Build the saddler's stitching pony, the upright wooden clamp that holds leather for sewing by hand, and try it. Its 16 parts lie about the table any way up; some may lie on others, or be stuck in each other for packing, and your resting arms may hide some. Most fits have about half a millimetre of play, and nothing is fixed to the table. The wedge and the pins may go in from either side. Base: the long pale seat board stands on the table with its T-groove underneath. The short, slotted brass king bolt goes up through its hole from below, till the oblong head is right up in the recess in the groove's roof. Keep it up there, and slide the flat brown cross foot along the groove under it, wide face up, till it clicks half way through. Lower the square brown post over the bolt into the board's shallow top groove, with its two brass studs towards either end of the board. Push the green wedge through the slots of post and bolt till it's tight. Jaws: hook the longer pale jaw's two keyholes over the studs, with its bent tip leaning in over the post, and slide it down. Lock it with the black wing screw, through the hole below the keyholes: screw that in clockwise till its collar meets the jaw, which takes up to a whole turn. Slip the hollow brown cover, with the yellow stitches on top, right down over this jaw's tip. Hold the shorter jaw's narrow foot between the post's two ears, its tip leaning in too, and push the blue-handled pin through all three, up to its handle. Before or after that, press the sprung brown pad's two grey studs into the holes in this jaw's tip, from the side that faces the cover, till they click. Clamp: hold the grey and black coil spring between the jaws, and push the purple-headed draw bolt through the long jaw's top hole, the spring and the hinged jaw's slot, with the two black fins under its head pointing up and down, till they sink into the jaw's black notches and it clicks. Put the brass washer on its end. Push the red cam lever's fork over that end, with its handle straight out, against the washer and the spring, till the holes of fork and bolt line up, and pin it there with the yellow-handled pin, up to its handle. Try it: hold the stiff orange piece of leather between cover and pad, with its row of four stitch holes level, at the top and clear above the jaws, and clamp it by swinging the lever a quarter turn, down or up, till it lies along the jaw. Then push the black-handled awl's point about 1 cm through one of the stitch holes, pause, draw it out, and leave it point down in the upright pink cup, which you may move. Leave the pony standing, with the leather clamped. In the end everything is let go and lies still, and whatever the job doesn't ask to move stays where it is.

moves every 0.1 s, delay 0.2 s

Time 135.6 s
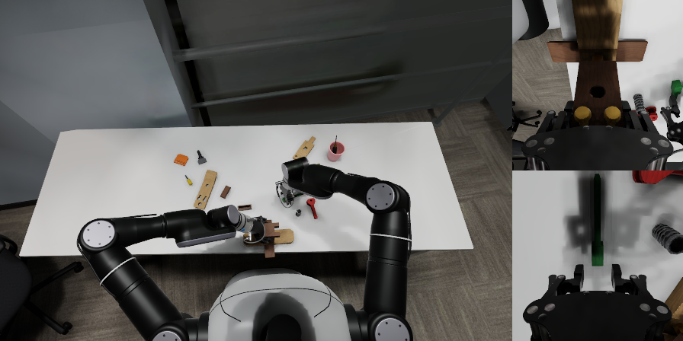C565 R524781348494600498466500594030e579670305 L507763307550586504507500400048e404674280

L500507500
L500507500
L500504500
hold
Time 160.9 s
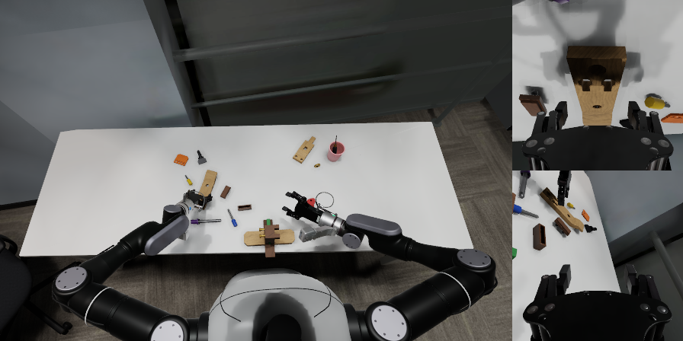C565 R522752334415518550484582445059e633692266 L438783352518576562596499473065e386692254

L501509502
L501509502
L501508501
L501508501
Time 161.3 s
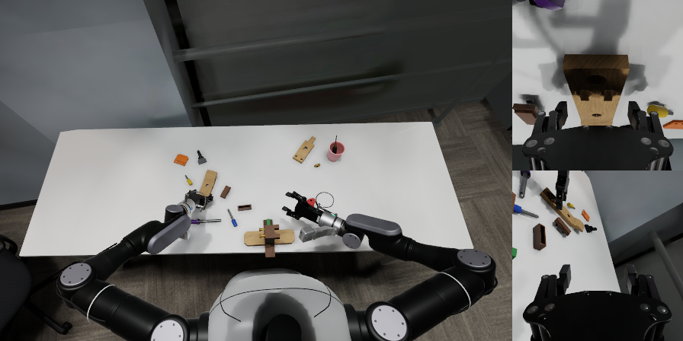C565 R522752334415518550484582445059e633692266 L439786354518576562596499473065e387694256

L501506501
L501503500499500501460
L500501499499500500460
L500501499500500500460
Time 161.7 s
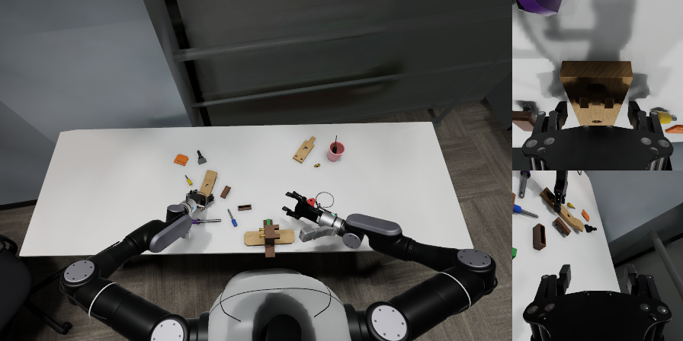C565 R522752334415518550484582445059e633692266 L439788354517577562596500473054e387694258

L499500499500500500460
L499500499500500500460
L500500499500500500460
hold
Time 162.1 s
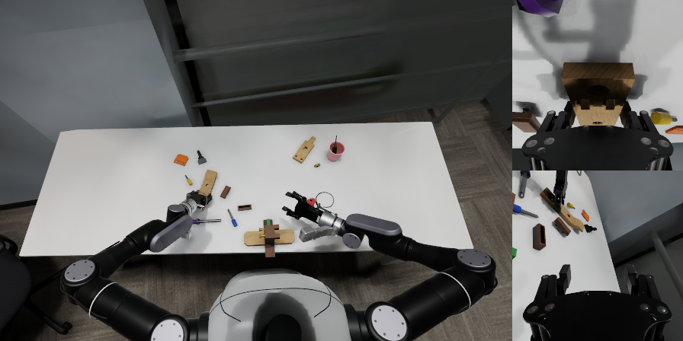C565 R522752334415518550484582445059e633692266 L439788354517577562596500473048e387694257

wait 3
L500485499
L501470499
L501468502
L505468501497499495490
L508466498492499491490
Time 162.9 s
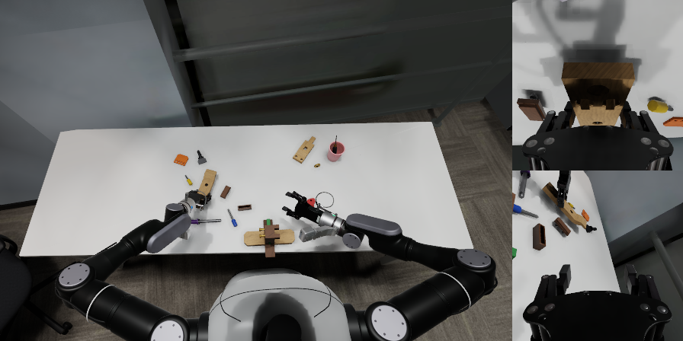C565 R522752334415518550484582445059e633692266 L440779353518578560596498473048e386691255

L507468503495499492490
L508468503494498492490
L511468498490498490490
L509470503494499491490
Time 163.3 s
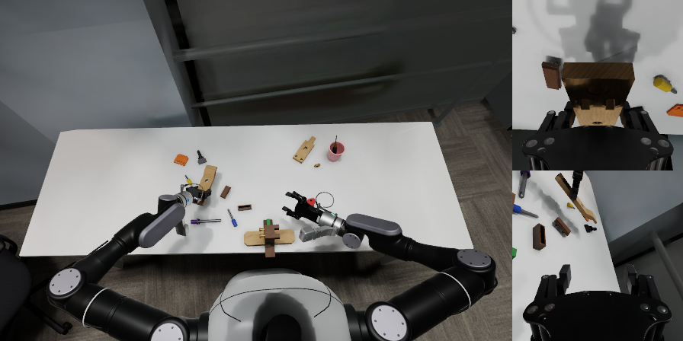C565 R522752334415518550484582445059e633692266 L444768351527582551596482477048e385688253

L511472502494499491490
L515471497490498489490
L513473501494498492490
L515474501494499492490
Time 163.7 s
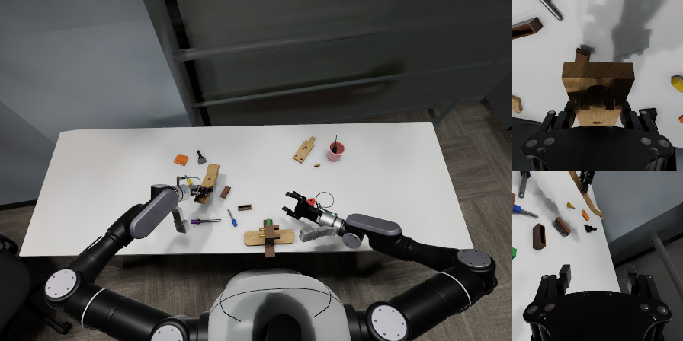C565 R522752334415518550484582445059e633692266 L448758350538583542593467481048e385686254

L520474496490499489490
L515478500493499491490e503501507
L517480499493498491490e503501508
L524480494489498488490
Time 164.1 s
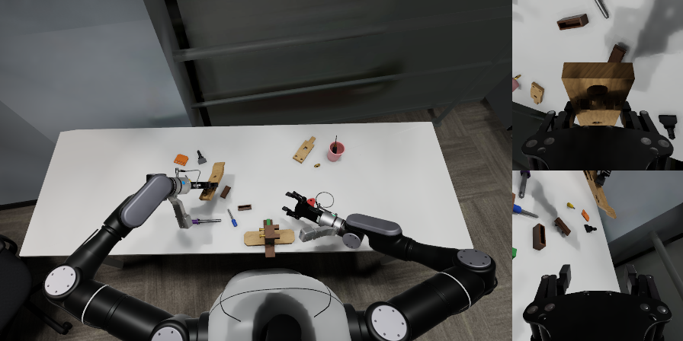C565 R522752334415518550484582445059e633692266 L455748349549581533587452488048e386684257

L517484497493499492490
L517486499493499492490
L526484495489498488490
L531484494488498486490
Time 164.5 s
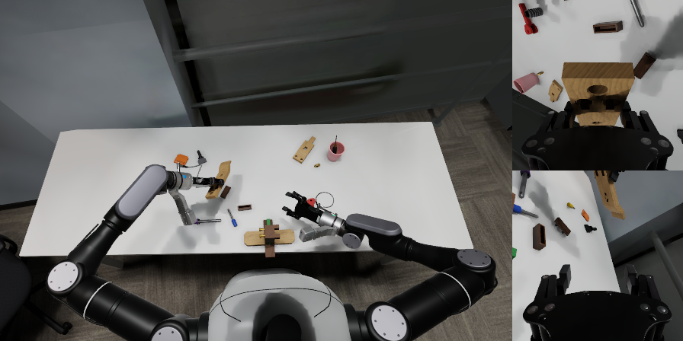C565 R522752334415518550484582445059e633692266 L462743347558577526581441496048e388683260

L530488493488499487490
L530493493487499487490
L531496493486498486490
L529501493486498486490
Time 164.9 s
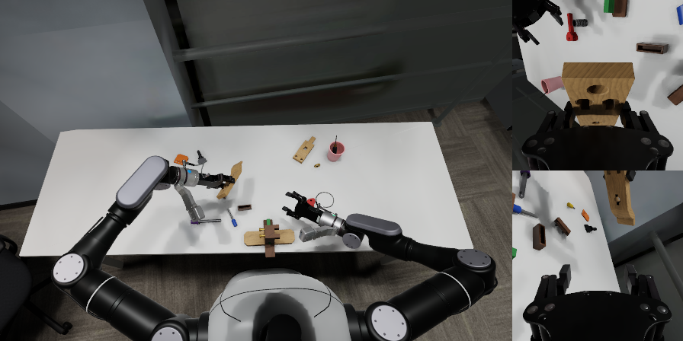C565 R522752334415518550484582445059e633692266 L475737344573567515567426509048e390683264

L528503493487498487490
L527507493487499487490
L527509494487498486490
L524514494486498486490
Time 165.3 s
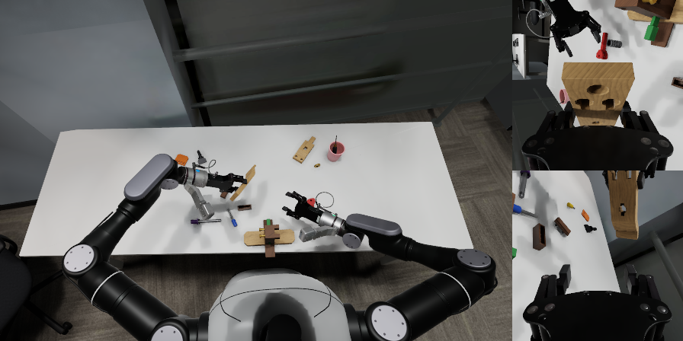C565 R522752334415518550484582445059e633692266 L487736342585553506550417526048e393686269

L522516494486498486490
L519519495486498486490e511528509
L518520495486499486490e512530508
R492502505 L514519496488499488490
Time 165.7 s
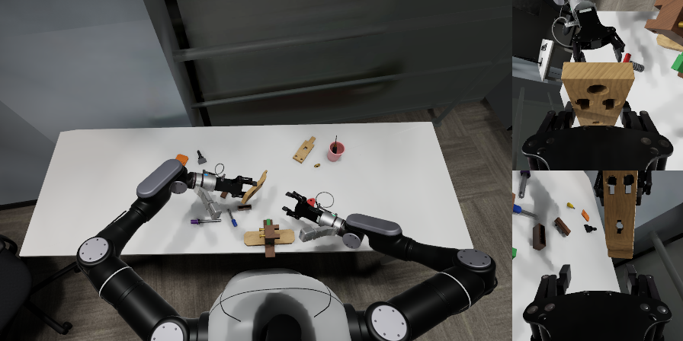C565 R522752334415518550484582445059e632692267 L496742340594535500532415543048e397693273

R486503508 L511517498492499491490
R485502508 L508514499494499493490
R489502507 L506511499495499495490
R491502506 L504505500497499497490
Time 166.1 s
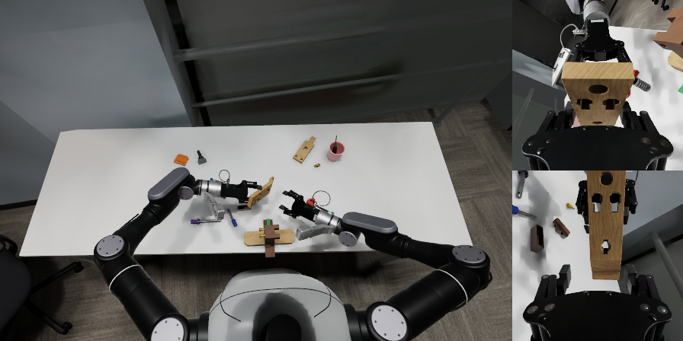C565 R518753336415518550484582445059e631693270 L500749339598521498519418554048e401701276

R492502505
R493502505
R493502505
R493501504
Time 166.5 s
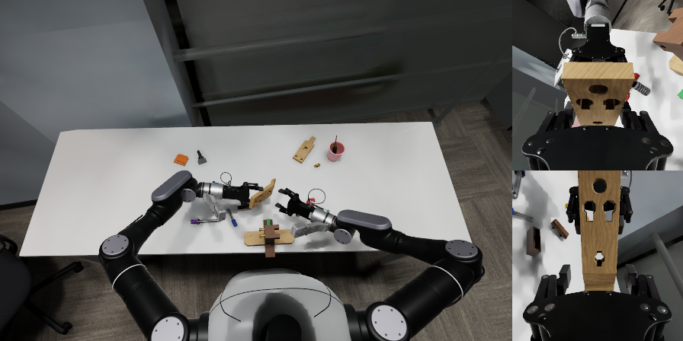C565 R515754338415518550485582445059e628694273 L501750339598519498517419556048e402703276

R493501504 Le500507497
R496501503 Le499507497
R498501501
hold
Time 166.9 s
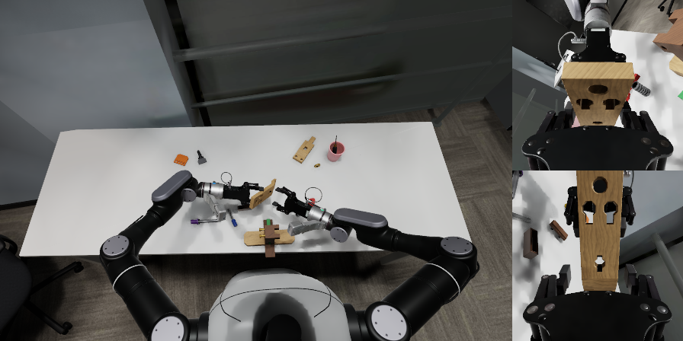C565 R513754339415518550485582445059e627695275 L501750339598518498516419556048e402704276

hold
hold
hold
hold
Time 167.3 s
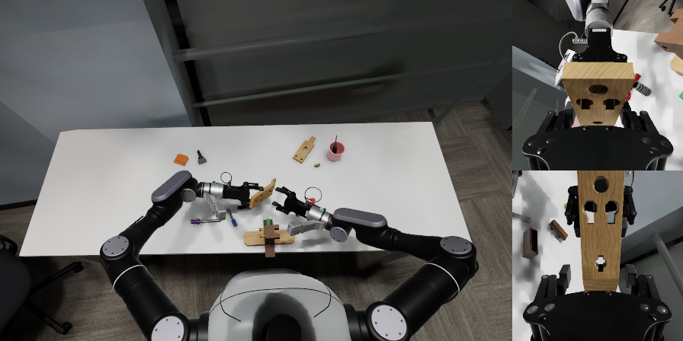C565 R513754339415518550485582445059e627695275 L501750339598519498516419556048e402705276

hold
hold
R494501506
R489502510
R489502510501500501500
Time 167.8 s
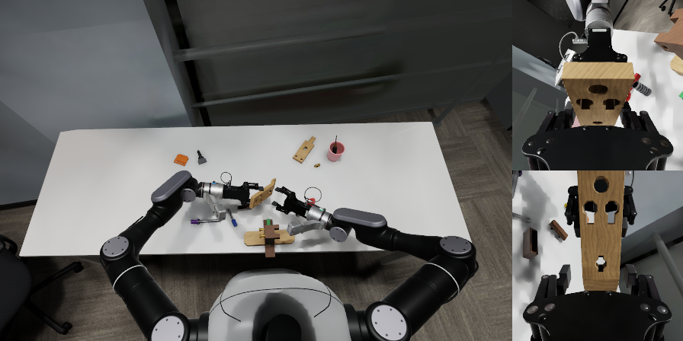C565 R511755341415518550484582445059e625696277 L501750339598519498516419556048e402705276

R491503508
R492503507
R493501506
R496501504
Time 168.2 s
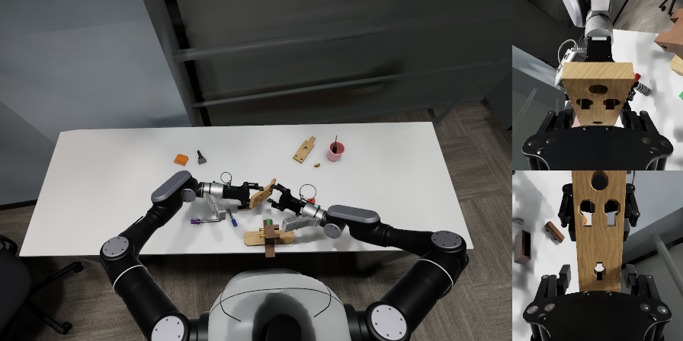C565 R507755343415517550483582445059e623698280 L501750339598519498516419556048e402705276

R496501503
R495502504
R494502504
R495502504
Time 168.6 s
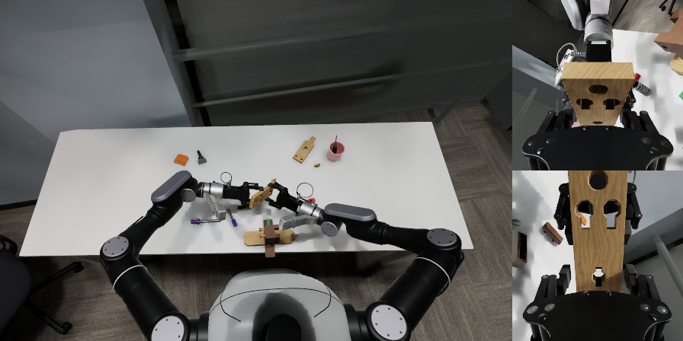C565 R505756345415516550483582445059e621698281 L501750339598519498516419556048e402705276

R498501502500500500460
R500500501500500500460
R501501500500500500460
R501501500500500500460
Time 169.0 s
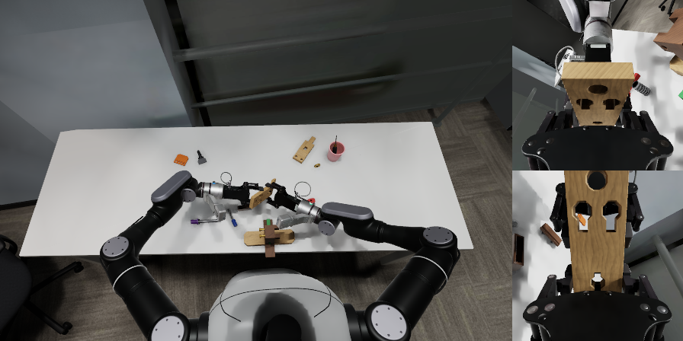C565 R504756345415516550483582445048e620699282 L501750339598519498517419556048e402705276

R501500500500500500460
hold
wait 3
L499499500500500500514
L499499500500500500511
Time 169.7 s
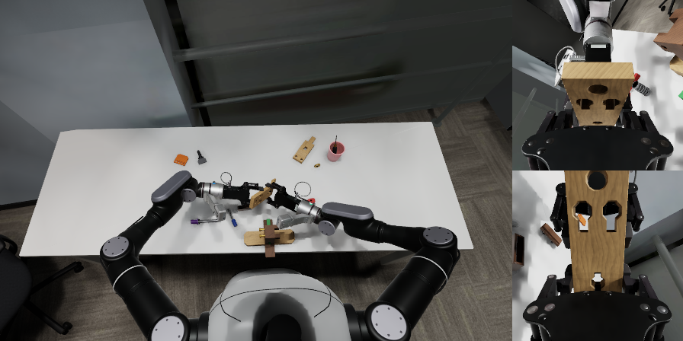C565 R504756345415516550483582445048e620699282 L501750339598519498517419556048e402705276

L499499500500500500510
L501502498
L501502498
L501501499
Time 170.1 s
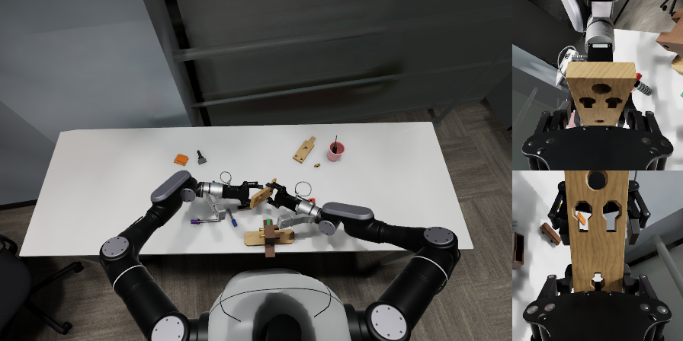C565 R504756346415516551483582445048e620699282 L501749339598518498516419556058e402704275

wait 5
L485497500
L470494501
L469495504
R501502501495501495490 L473489502497497499500
R502505502491503490490 L473481499494495497500
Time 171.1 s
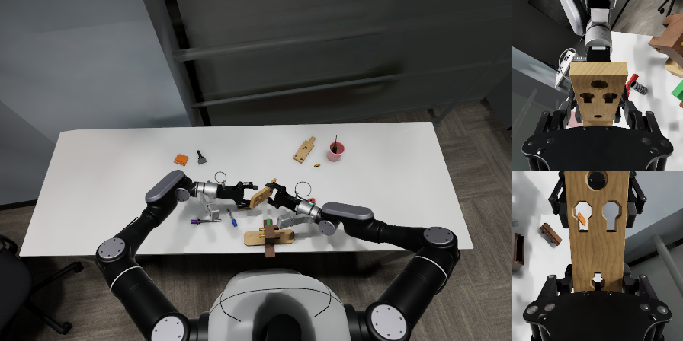C565 R504756345415516551483582445048e620698282 L493748338598518498516419556058e399703273

R502499503494502492490 L478483499495495498500e485496482
R502499503493502492490 L477484497493494497500e484498479
R505504505491503490490 L473480496490492494500
R503500504494502493490 L475486497491493496500
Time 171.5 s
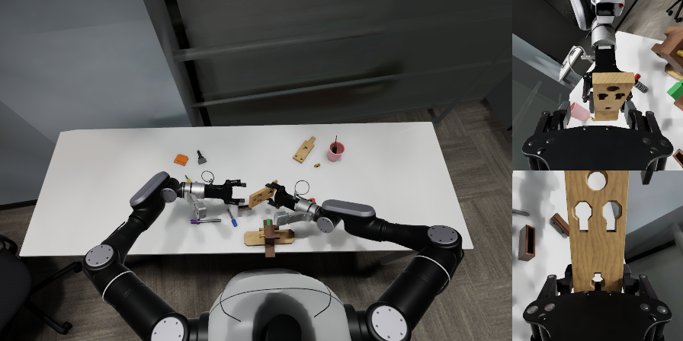C565 R506759346421534550492576435048e621695283 L485741338599514503509424564058e394700267

R503501504494502493490 L475489496492493497500
R503505504492503491490 L470488494491493496500
R503502505493503492490 L467489495491493496500
R503503505493502492490 L467492495491493496500e488500472
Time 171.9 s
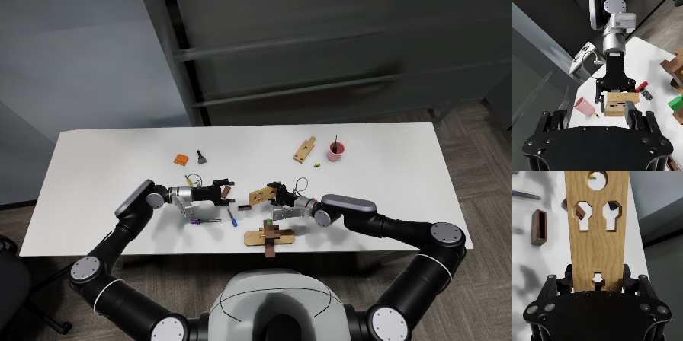C565 R508763347429552548500567426048e619691285 L472735335599507512495434575058e388697257

R504506505493502491490 L466494494491492496500e489502471
R504505507493502491490 L464495494491492496500
R505506507492503491490 L464498493490492496500
R506507508492503491490 L463501494489492496500
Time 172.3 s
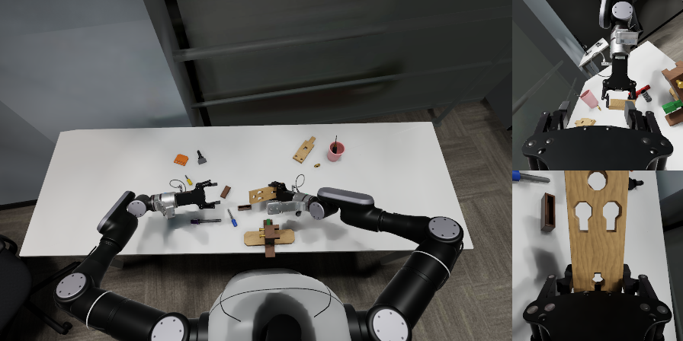C565 R510766348439567543506558418048e616689288 L458732333598503522484445582058e384696247

R505507507493503492490 L466504493490493496500
R506508508492503490490 L466507495490492495500
R507510508490503488490 L464510495488490495500
R504506508494503492490e487500510 L474510496490493497500
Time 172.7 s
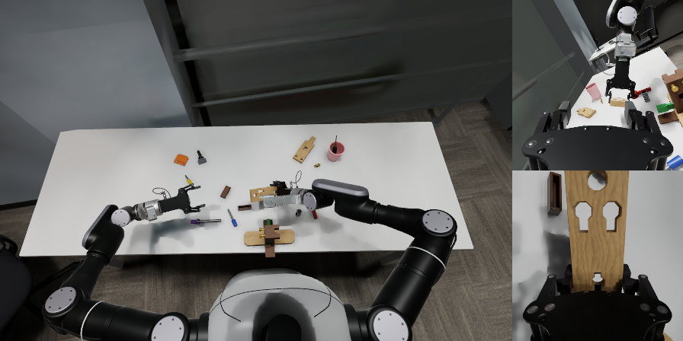C565 R512770349449578536509547412048e612687292 L447732331595500530473457586058e382694241

R505507508494503492490e486501510 L476513495490493497500
R507511505490503490490 L472517495489491495500
R504507507493502492490 L476516495491493496500
R506507508493503491490 L489509498496497499500
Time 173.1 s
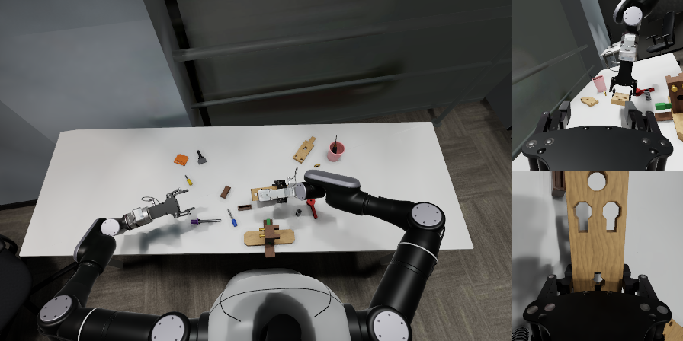C565 R514775351464589527512533406048e603685297 L435738329591499542459473587058e381694236

R508511506490504488490 L498502500
R507510508489504486490
R507509508488505486490
R507507508488505486490
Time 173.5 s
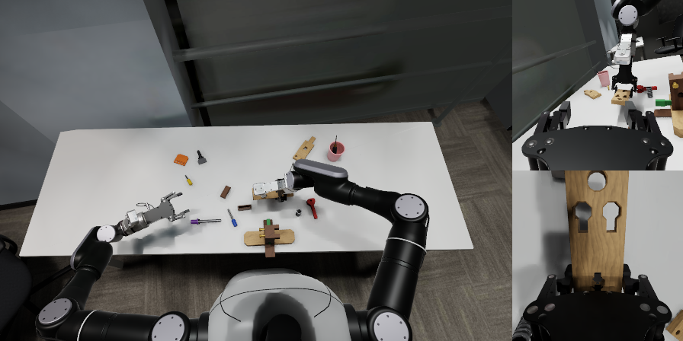C565 R517779352479596516512519403048e593683302 L433739328590499543458475587058e381694235

R507506508489505486490
R505509507493503490490
R504512506497502494490
R504513503497501497490
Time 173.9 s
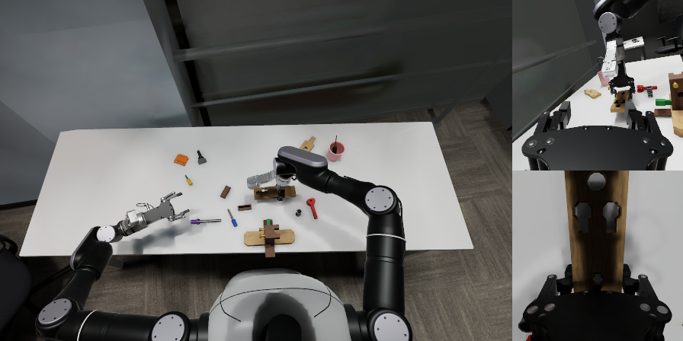C565 R518782353497600501509502400048e578682306 L433739328590499543458475587058e381694235

R502508501
R502506502
R501507501
R501509501
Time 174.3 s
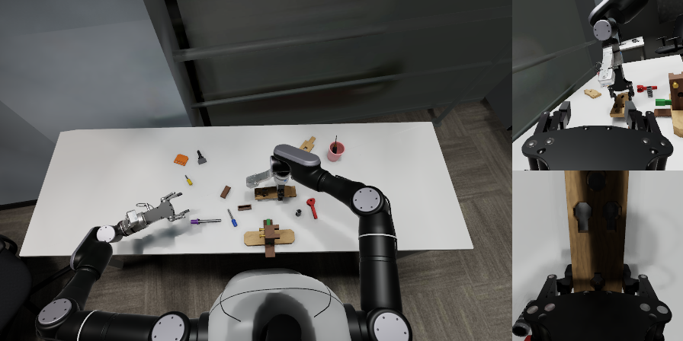C565 R519785354499600498508499400048e573684307 L433739328590499543458475587058e381694235

R501509501
R501508502
R501505501
R501502501
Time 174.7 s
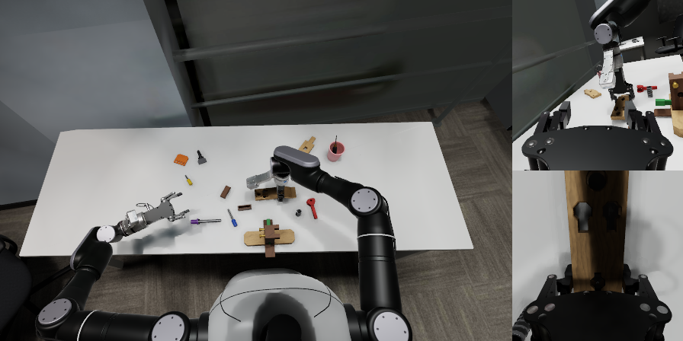C565 R519788354499600498508498400048e572686307 L433739328590499543458475587058e381694235

hold
R501501502
R501501502
hold
hold
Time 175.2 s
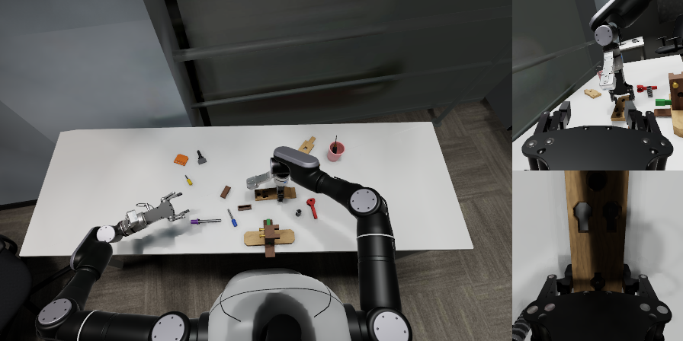C565 R519789354499600499508499400048e572687307 L433739328590499543458475587058e381694235

R500501500
R500502500
R500503500
R500503500
R500503500
R500503500
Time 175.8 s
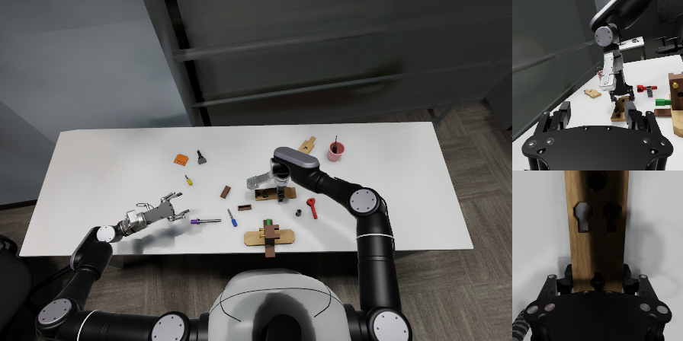C565 R520790354499600499508499400048e572687307 L433739328590499543458475587058e381694235

R500502500
R500500500
hold
R500499500
R500498499
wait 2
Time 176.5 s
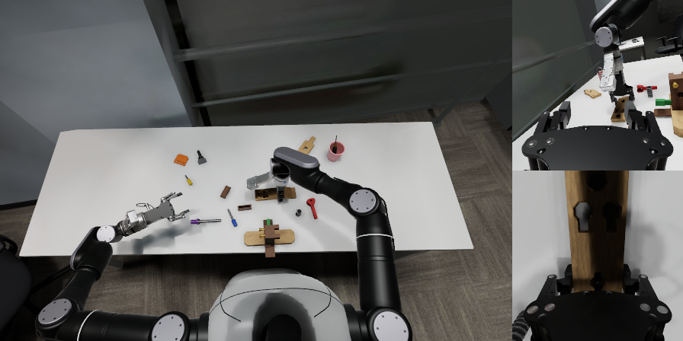C565 R519790354499600499508499400048e572687306 L433739328590499543458475587058e381694235

R501499501500500500516
R501499501500500500516
R501500500500500500514
hold
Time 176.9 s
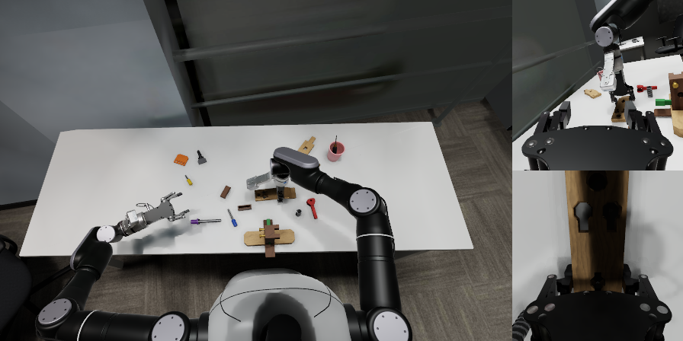C565 R519789354499600499508499400061e572687307 L433739328590499543458475587058e381694235

hold
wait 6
R500485500 L507503502497500506505
R500470499 L514506505494501513505
R499469501 L513500505497501511500
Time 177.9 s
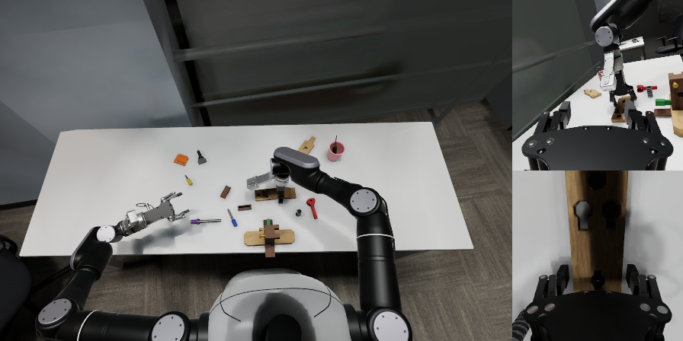C565 R520786354500600498508498400063e574684306 L435742329590507543460477588061e381693234

R497470495500501505500 L515500506498501511500
R498468488499501508500 L519507506495501514500
R499473491500500507500 L517501506497502510500
R497474487500500511500 L521504508497502511500
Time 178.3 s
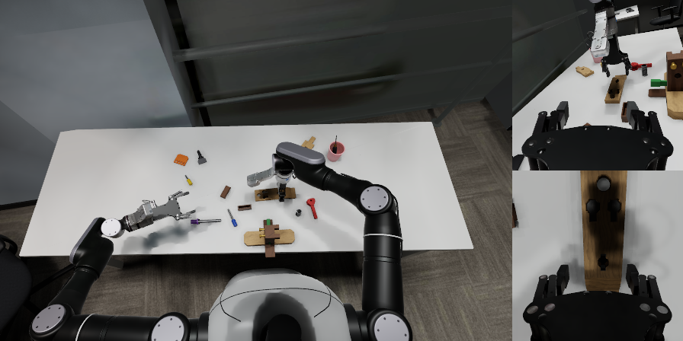C565 R520775351494600498507498400063e582679305 L441745331588526541465476591063e381691233

R497472481500500516500 L527512510495501515500
R499479488500500512500 L524504507497502510500
R498482484500500511500 L524504507497502509500
R497480478500500514500 L527512510496502513500
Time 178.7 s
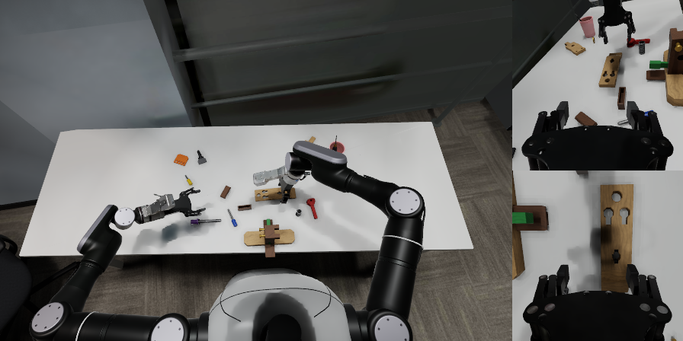C565 R520767346479598497507499400063e595676301 L449748334583541538470477592063e381691235

R499481480500500513500e535508481 L530508508497503511500
R498485478499500512500e532510481 L529509509497502510500
R498486475499500514500 L530513510496502512500
R499487476500500513500 L531511509496503511500
